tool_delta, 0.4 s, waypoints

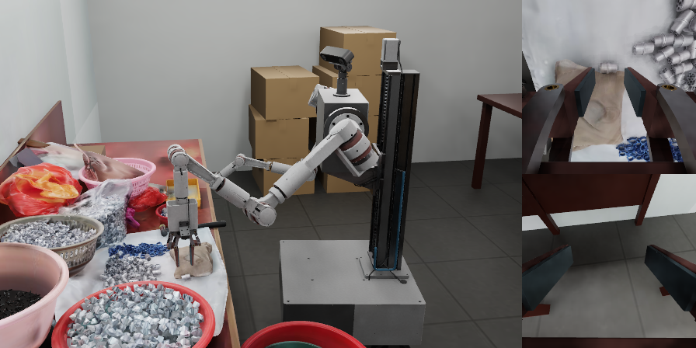R -350 1074 2566, -77 63 0, 0 1 100, 77. L -228 814 1475, 0 100 -1, -97 -1 -26, 34. Base. Head 32 38. Camera 880, 0 34 94, 100 0 0

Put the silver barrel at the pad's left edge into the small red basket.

R500500500500500499500 L507500510501499515499 B500500500 E499500
